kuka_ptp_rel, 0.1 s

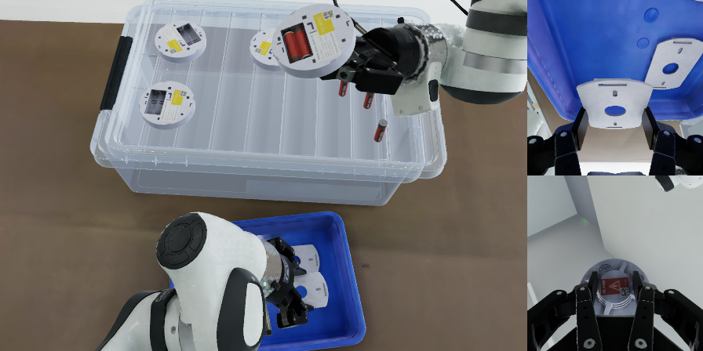R joints 6 16 9 -108 100 61 70, 429 -18 453, -52 73 44, -78 -62 12, 45. L joints 13 -39 -78 -149 -86 141 -100, 256 -29 82, 13 -45 -88, 98 21 3, 60. Camera 1 13 910, 50 4 -87, 7 -100 -1

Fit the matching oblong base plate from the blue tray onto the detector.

R: GRIP(5.2)
L: PTP_REL {A1 -1.82, A2 -1.61, A3 4.63, A4 0.06, A5 2.94, A6 -2.79, A7 -1.23}
L: GRIP(20.2)
